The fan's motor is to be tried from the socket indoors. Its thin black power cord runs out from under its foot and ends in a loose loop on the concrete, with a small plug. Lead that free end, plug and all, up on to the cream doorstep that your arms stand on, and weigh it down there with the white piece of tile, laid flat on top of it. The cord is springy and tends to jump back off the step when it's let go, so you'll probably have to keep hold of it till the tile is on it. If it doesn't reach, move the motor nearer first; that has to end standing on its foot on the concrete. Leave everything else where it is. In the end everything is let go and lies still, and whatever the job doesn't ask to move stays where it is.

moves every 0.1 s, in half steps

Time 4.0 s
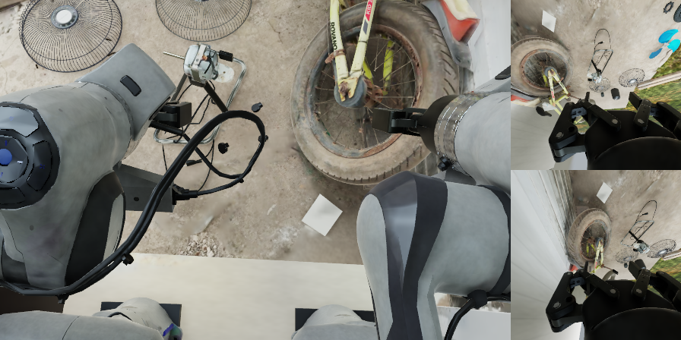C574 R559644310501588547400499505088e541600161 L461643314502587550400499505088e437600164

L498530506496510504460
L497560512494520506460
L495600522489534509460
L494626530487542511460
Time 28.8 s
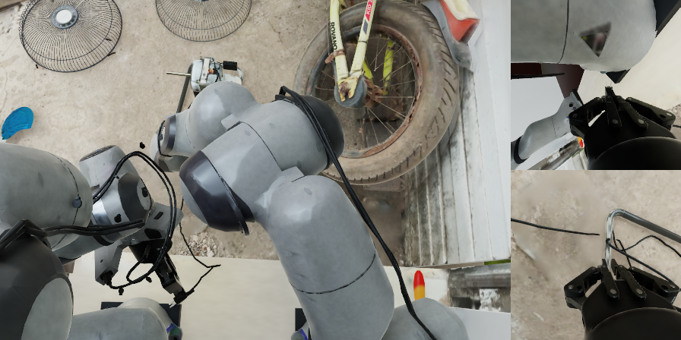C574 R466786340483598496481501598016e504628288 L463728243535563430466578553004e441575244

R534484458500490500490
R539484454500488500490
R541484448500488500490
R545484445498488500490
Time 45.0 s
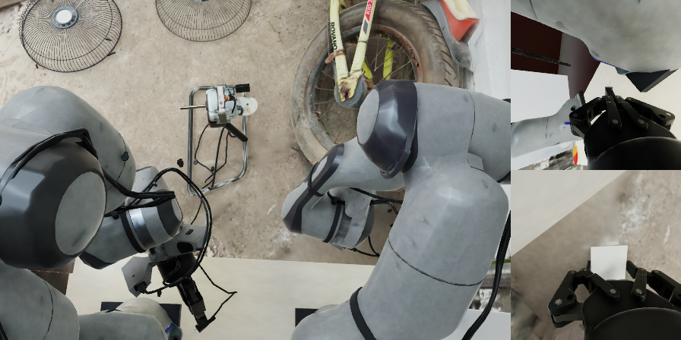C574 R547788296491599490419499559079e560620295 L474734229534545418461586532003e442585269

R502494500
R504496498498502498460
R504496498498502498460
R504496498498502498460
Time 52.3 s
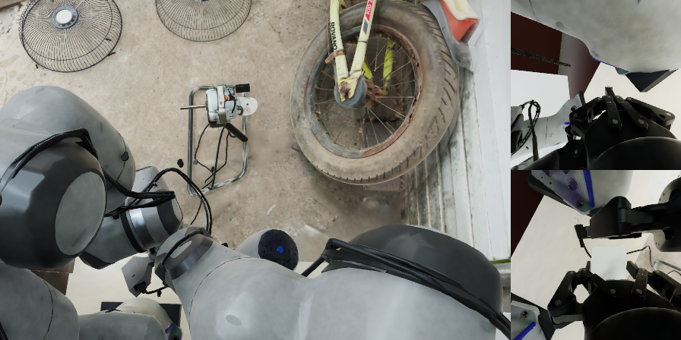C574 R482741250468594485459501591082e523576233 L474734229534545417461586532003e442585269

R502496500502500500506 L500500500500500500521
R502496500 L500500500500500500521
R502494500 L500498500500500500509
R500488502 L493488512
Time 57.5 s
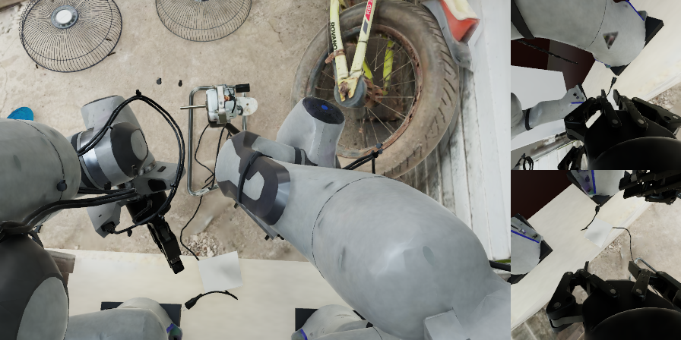C574 R499721281469588463431506572088e538573229 L462714258530557424454579541023e441575243

hold
hold
hold
hold
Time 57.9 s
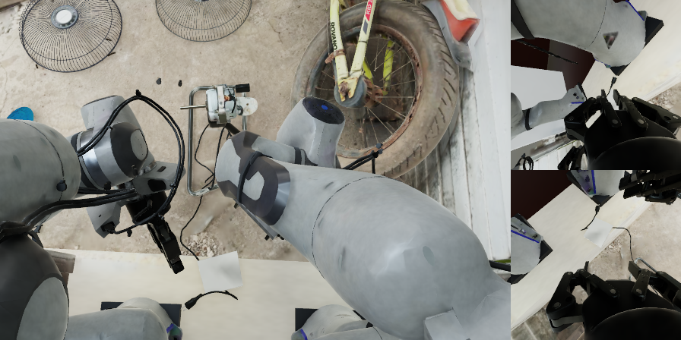C574 R499721281469588463431506572088e538573229 L462714258530557424454579541023e441575243

hold
hold
hold
hold
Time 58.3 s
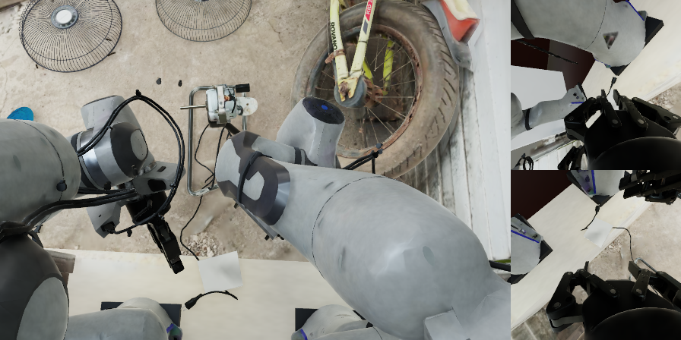C574 R499721281469588463431506572088e538573229 L462714258530557424454579541023e441575243

done
